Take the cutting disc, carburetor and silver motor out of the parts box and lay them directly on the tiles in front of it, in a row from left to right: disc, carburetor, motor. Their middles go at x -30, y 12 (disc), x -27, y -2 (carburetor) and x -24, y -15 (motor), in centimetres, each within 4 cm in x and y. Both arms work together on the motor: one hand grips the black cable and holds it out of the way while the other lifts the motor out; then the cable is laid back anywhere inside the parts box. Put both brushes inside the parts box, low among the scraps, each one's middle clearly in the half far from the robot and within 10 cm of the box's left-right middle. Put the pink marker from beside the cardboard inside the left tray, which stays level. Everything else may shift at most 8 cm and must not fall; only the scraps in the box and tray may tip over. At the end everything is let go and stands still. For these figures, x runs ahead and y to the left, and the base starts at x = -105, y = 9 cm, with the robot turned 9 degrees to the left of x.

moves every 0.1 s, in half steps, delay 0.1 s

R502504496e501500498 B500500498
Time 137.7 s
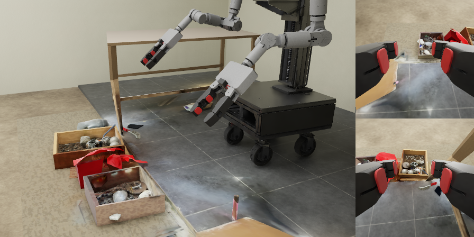C520 R448600781432569475464498593106e581540844 L528621589434570472460500592106e667542641 E500560

R510514487497502497500e504500495 L497498501
R519528475494504493500e504500491 L497498501
R528542462490506492500e507502488
R537554450487508488500e509502484
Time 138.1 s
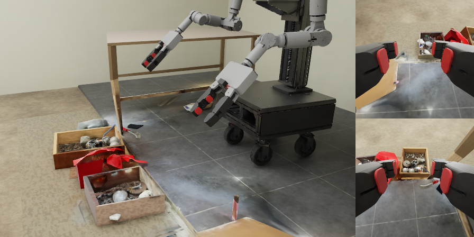C520 R450605779433570475467502594106e582541843 L528621589434570472461500592106e667542641 E500560

R546564441486510486500e508502480 L497498501
R555572434487510484500e509502478
R564578427485510483500e512500475
R573582421483512482500e515500474
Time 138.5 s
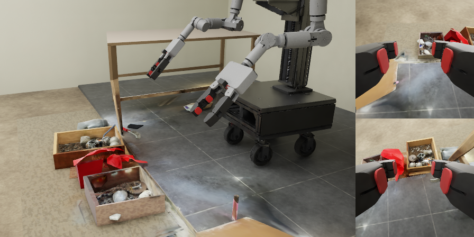C520 R459619766439574472475515596106e583541838 L528621589434570472461500592106e667542641 E500560

R582582419483512482500e514500471
R589582417484512481500e515500469
R596582418485512479500e513498467
R602578418485512479500e513498467
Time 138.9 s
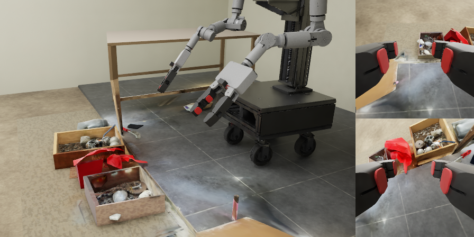C520 R477637749447579468487529595106e585541832 L528621590434570472461500592106e667542641 E500560

R608572420484512481500e515496469
R610568426486512481500e516496470
R609564432489512480500e515496467
R605556437489512480500e513494468
